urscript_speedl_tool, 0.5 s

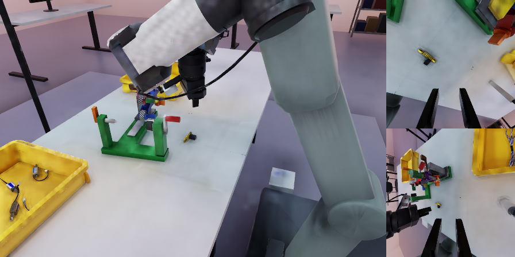R 20 331 1020, -44 79 -43, 30 58 76, 22. L -2 413 821, 2 98 21, -32 -19 93, 35. Camera 538, 0 54 84, 100 1 0

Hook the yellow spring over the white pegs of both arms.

speedl(in_tool([0.000, 0.000, 0.000, 0.00, 0.00, 0.00]), a=5) # right
rq_move(135) # right
speedl(in_tool([-0.010, -0.058, 0.052, 0.16, 0.07, 0.70]), a=5) # left
rq_move(63) # left
